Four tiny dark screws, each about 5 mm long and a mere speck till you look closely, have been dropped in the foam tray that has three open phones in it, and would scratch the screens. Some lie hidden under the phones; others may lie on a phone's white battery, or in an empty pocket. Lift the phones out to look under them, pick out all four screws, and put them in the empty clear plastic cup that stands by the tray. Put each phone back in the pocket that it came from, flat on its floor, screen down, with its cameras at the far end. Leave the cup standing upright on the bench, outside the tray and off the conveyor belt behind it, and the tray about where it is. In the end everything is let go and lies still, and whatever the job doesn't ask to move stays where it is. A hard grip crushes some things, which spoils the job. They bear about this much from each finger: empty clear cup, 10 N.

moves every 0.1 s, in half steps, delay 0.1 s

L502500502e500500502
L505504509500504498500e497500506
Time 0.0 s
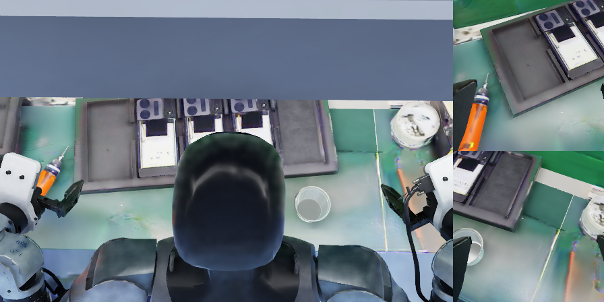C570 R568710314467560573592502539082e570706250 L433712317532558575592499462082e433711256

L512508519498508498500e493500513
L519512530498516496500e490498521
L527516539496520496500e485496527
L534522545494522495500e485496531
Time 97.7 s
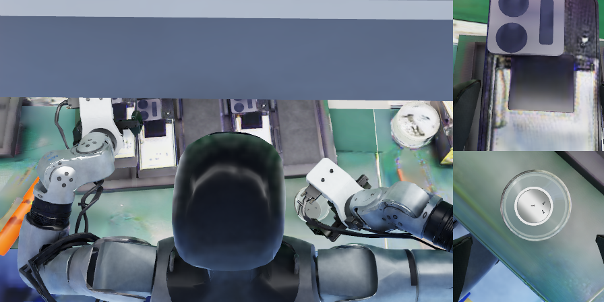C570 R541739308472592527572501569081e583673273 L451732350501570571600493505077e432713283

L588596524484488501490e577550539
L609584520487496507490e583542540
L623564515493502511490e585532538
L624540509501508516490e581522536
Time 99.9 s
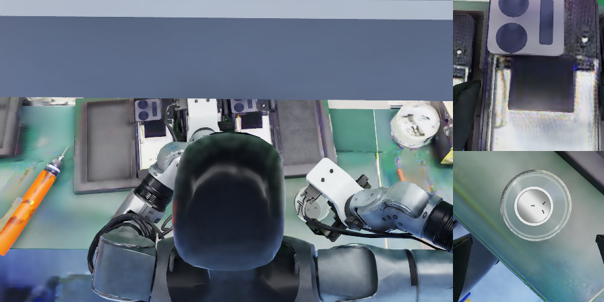C570 R541739308472592527572501569081e583673273 L488752356495574567600502506077e459724295

L502518498
L500518500
L500516500
L498516498
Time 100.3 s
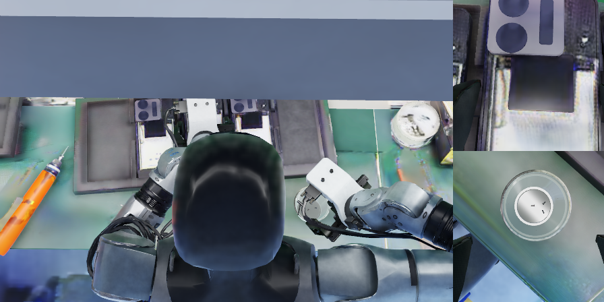C570 R541739308472592527572501569081e583673273 L489754356496572569600499507077e458725293

L499512494
L499508490
L499508492
L500506496496500500490
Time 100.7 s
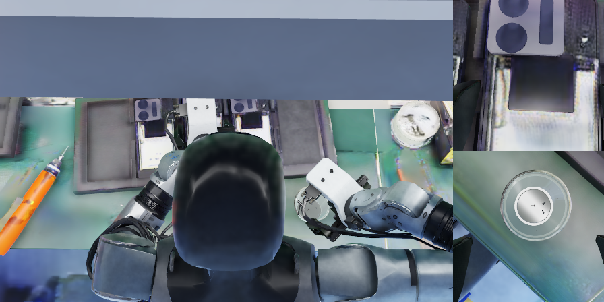C570 R541739308472592527572501569081e583673273 L489756355496573568600499507077e458725293

L498510498494500501490
L498516498488500501490
L500516500490500499490
L500514498490500497490
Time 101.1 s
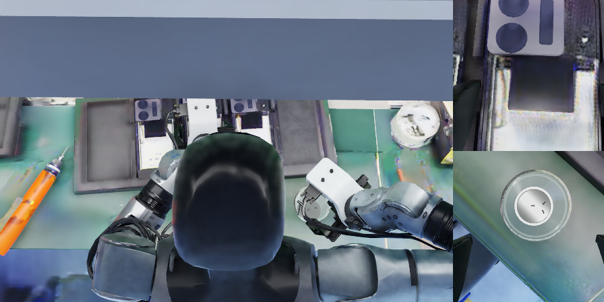C570 R541739308472592527572501569081e583673273 L488757355495574567600501507077e459725293

L500510498494500497490
L502506498
L502504498498500498514
L502504498498500498506
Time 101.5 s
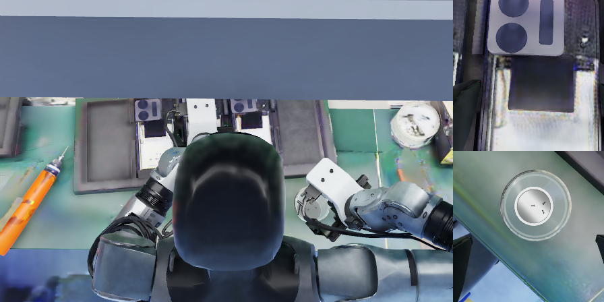C570 R541739308472592527572501569081e583673273 L488758355495576565600501507077e459725294

L502504498
L500504498
L500504498
hold
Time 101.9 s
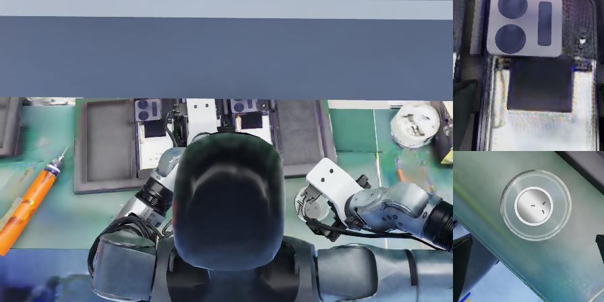C570 R541739308472592527572501569081e583673273 L488758355495576565600500507081e459725294

L500470498
L500438498
L502444498
L500474498
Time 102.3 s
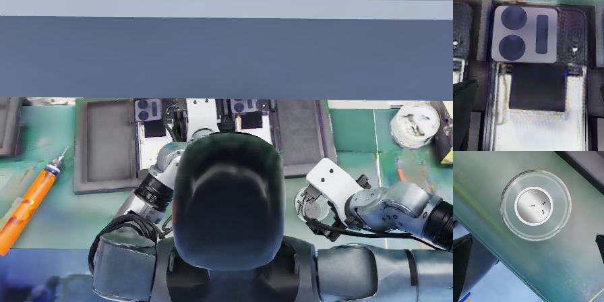C570 R541739308472592527572501569081e583673273 L489752355496576565600499508081e459724295

L498496498
hold
hold
hold
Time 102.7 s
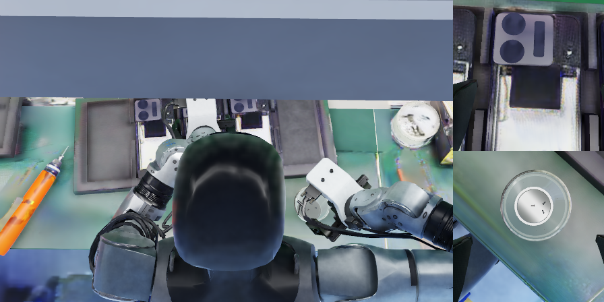C570 R541739308472592527572501569081e583673273 L489750355496576565600499507081e459724296

hold
L506500503498500500500e504498504
L520504506494500497500e515494513
L539510510488500497500e530490525
L557516509482498496500e545484534
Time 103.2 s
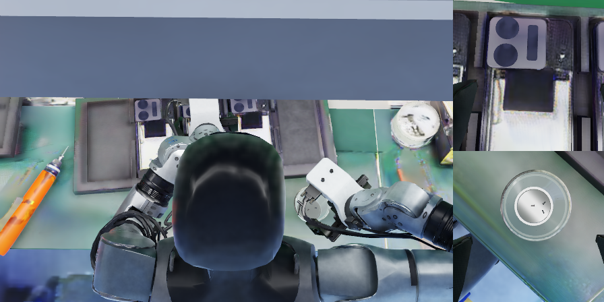C570 R541739308472592527572501569081e583673273 L491750356497577564600498507081e461723298

L570518506478498498500e555476539
L572516501476500500500e559470538
L569514494476500504500e559468534
L563510490479502506500e554466527
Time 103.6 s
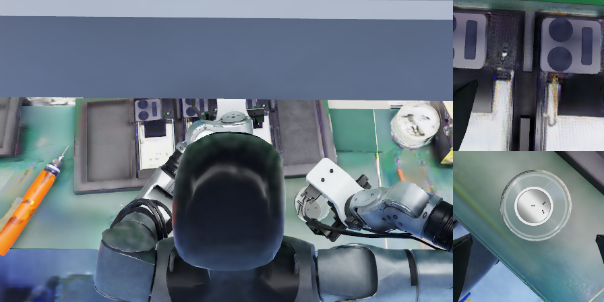C570 R541739308472592527572501569081e583673273 L504750358499584555600496507081e470719304

L547510488483502508500e542470520
L527510490489500507500e527480513
L511508493493500505500e514490505
L502504498
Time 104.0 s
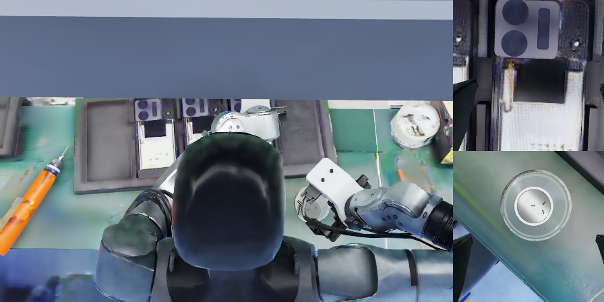C570 R541739308472592527572501569081e583673273 L512751356497588547600500506081e478714308

hold
hold
hold
hold
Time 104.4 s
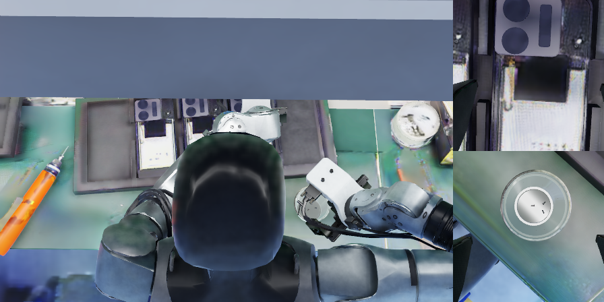C570 R541739308472592527572501569081e583673273 L512752356496588547600501507081e478714308

L502502500
L502506498
L502508498
L502508500500500498500
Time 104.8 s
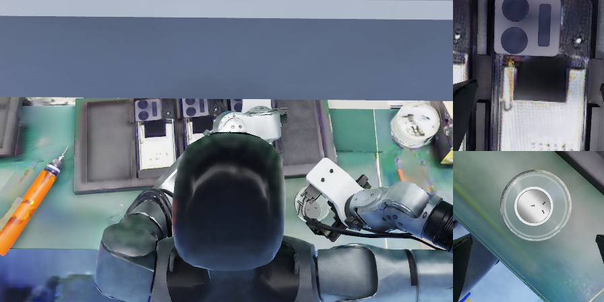C570 R541739308472592527572501569081e583673273 L512752356496588547600501506081e478714308

L500510500
L498512500
L496512502
L494512501
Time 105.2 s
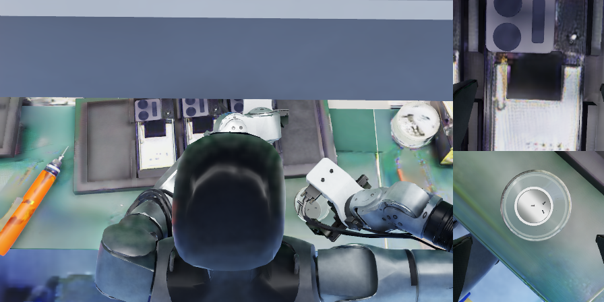C570 R541739308472592527572501569081e583673273 L513753356498589546600500506081e478714308

L496512502
L496508502
L496508502
L496508502
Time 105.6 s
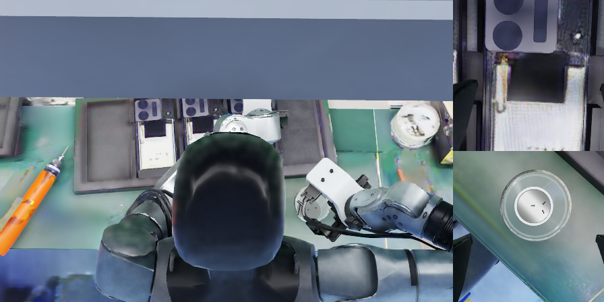C570 R541739308472592527572501569081e583673273 L513755356497589546600500506081e478714308

L496510502
L496508500
L496506502
L496504502
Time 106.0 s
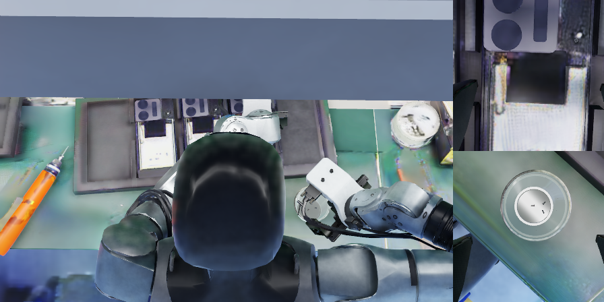C570 R541739308472592527572501569081e583673273 L513756356497589546600500506081e478714307

L496502502
hold
hold
L498504502
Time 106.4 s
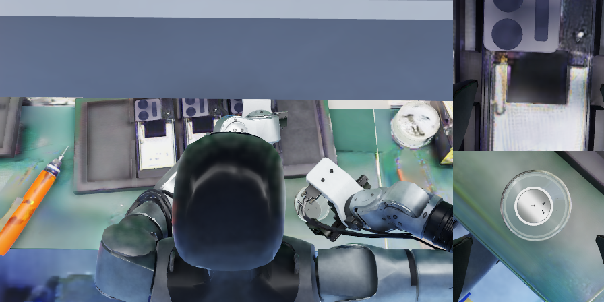C570 R541739308472592527572501569081e583673273 L512756356497589546600500506081e478714307

L498508502
L498512500
L498514500500498498500
L498510500
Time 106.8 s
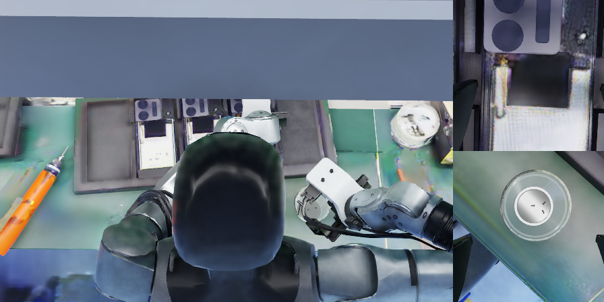C570 R541739308472592527572501569081e583673273 L512757356497588547600500506081e478714307

L498506500
L498506498500500500484
L498506498500500500484
L502506498498502498490
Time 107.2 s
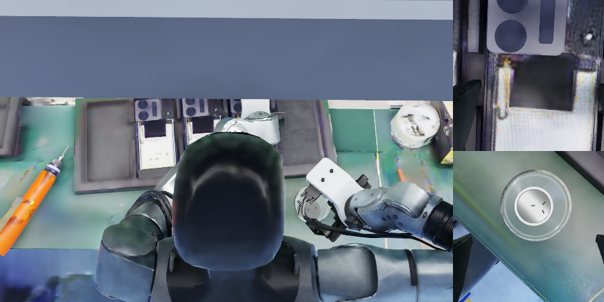C570 R541739308472592527572501569081e583673273 L512757356496588547600501507076e478715307

L502506498498502498490
L502506498498502498490
L502478498
L502450498
L492448497502502498490
L484460501506504497490
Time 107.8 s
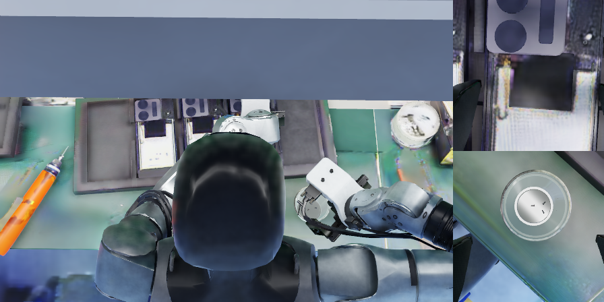C570 R541739308472592527572501569081e583673273 L512753356496588547600501506076e477715307

L474476500508504497490
L474478498506504497490
L478478496508506497490
L476478498508506497490
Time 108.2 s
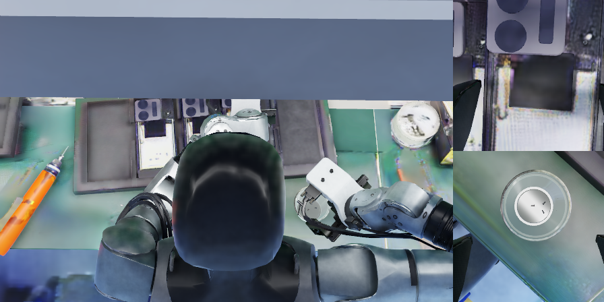C570 R541739308472592527572501569081e583673273 L507749356497586551600501505076e473717306

L474478498508506497490
L484482499504504496490
L484484499504504496490
L480484496506504497490
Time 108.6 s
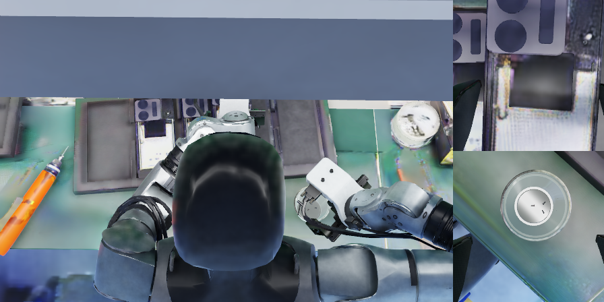C570 R541739308472592527572501569081e583673273 L502747355499584555600500502076e468718305

L472484497508504497490
L474480498508506497490
L476480498508506497490
L474480498506506497490
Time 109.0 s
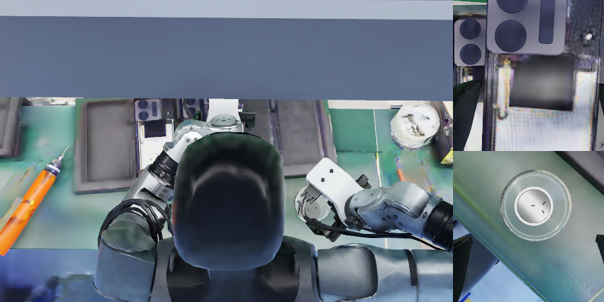C570 R541739308472592527572501569081e583673273 L498745355501581558600500499076e464720303

L472480497508506497490
L480484498504504496490
L480486498504504496490
L478486498506504497490
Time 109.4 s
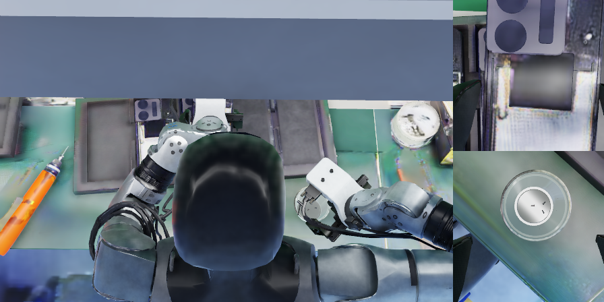C570 R541739308472592527572501569081e583673273 L493742354502579561600500496076e459720302

L470484497508504499490
L472482497508504497490
L472480499508504497490
L470480497508504497490
